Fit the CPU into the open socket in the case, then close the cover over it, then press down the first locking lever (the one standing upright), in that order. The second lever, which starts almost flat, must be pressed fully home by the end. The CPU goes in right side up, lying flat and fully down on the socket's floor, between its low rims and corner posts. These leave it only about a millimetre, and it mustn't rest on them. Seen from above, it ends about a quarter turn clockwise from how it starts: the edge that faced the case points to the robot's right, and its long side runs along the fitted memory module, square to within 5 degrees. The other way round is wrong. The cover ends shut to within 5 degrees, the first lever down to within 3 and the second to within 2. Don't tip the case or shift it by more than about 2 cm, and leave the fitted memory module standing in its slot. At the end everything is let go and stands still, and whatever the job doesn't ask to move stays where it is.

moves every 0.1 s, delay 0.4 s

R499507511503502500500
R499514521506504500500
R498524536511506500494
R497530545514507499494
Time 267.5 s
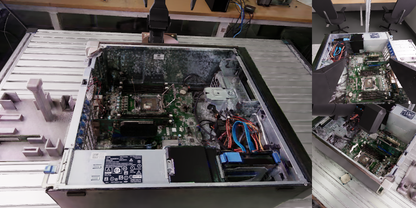C548 R510545352501560420400502500086

R497532550515508499495
R497532550515508499500
R496533549514508499493
R496533548513508498500
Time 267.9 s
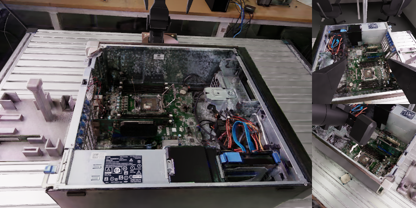C548 R510554365496571429400501507077

R497540541510508498495
R498546534508507499500
R499553519502507500500
R500555508498506500500
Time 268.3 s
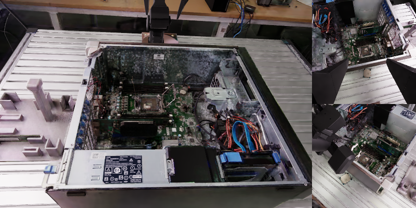C548 R509567385490583445402501519069

R500556501496505501500
R499553499496504501500
R499550498497502500500
R500547498
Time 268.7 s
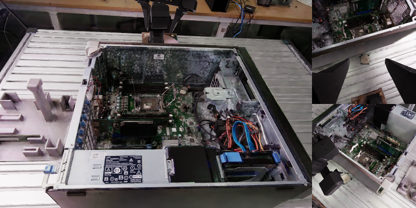C548 R509587394486586451404501528069

R500536498
R500527499
R500513499
R500505500
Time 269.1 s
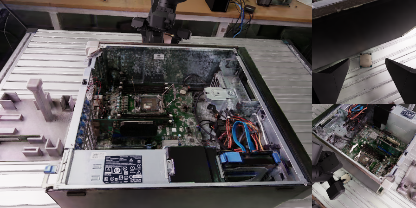C548 R509605394484584448405501531069

hold
hold
R500507499501500500500
R499515498502500500500
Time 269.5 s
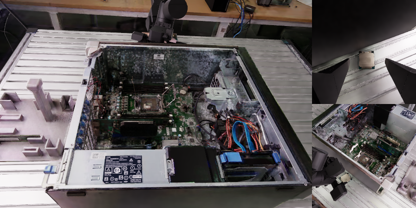C548 R508615394484584448405501531069

R500520499503499500493
R500520499503499499493
R500517499
R499514500
R499510500
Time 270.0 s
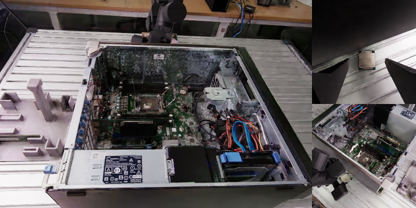C548 R508620394484585450405500531063

R500506500
R500503500
hold
R500500500500500500477
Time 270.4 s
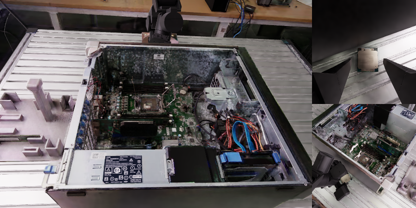C548 R508625394485586451405501530062

R500501500500500500477
R500501500500500500490
hold
hold
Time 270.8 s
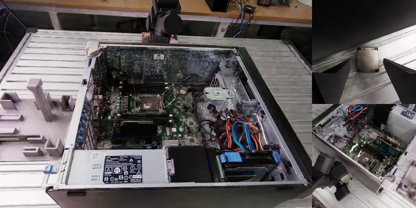C548 R508626394485586451405501530049

hold
R500500503502500500500
R500500506503500499500
R500501508506500498500
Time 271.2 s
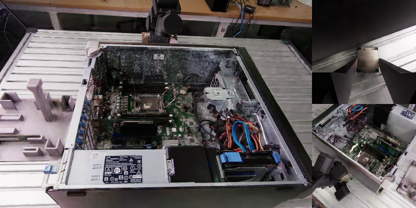C548 R508626394485586451405501530041

R500501508508500498500
R500500506508500498500
R499500505507500498500
R500501503504500499493
R500500501501500500493
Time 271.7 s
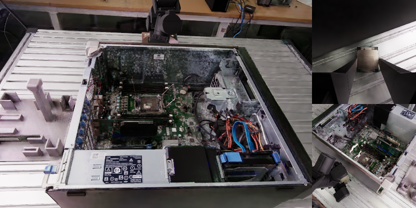C548 R508626396487589457405501531041

R501500500500499500494
R500500500500500500495
R500501501500500500495
R500501501500500500495
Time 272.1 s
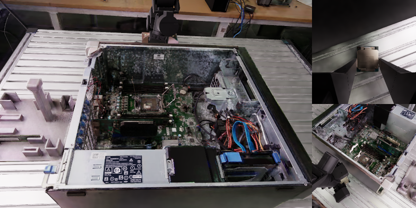C548 R508626397488592463405500531040

R500501501501500500505
hold
hold
hold
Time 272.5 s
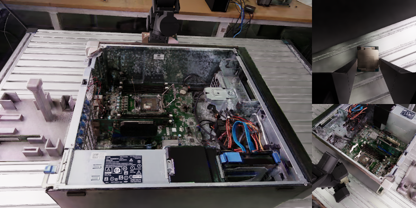C548 R508626397488592462405500531040

hold
R500492501
R500483501500500500504
R500465503
R500451503
R500438503
R500433505
R500430502497508499500
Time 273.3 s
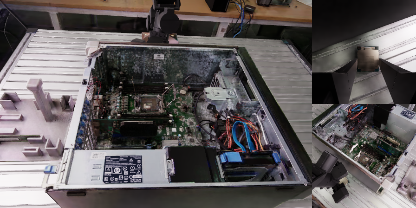C548 R508620398488592463405500530040

R499431501496517499500
R499436491496525498500
R499441483496528498500
R499466460497528497500
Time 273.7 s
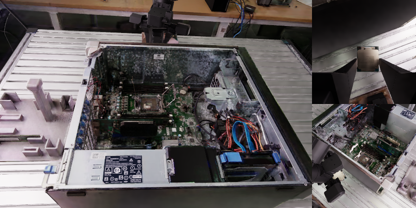C548 R508595400488592464405500533040

R499488442498526497500
R498502433498525496500
R499503432497525496500
R498508433498526497500
